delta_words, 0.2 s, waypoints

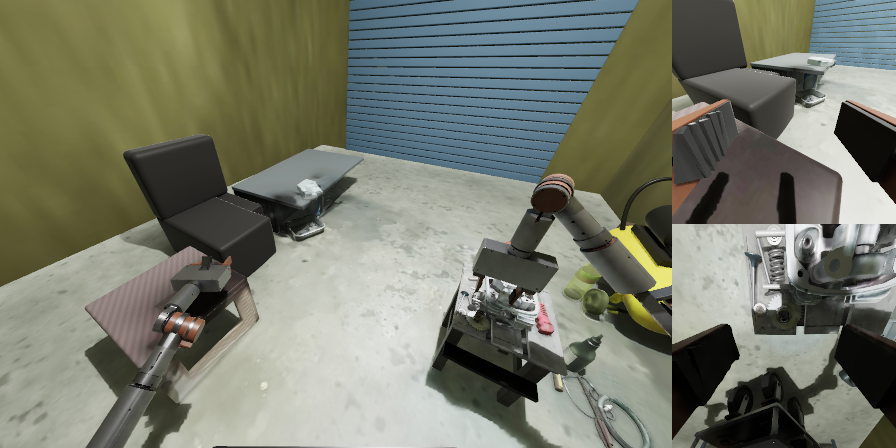R 431 502 403, 1 100 0, 86 -1 -50, 72. L -428 585 606, 0 22 98, 100 0 0, 72. Base. Camera 638, 0 57 82, 100 0 0

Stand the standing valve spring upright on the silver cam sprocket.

done
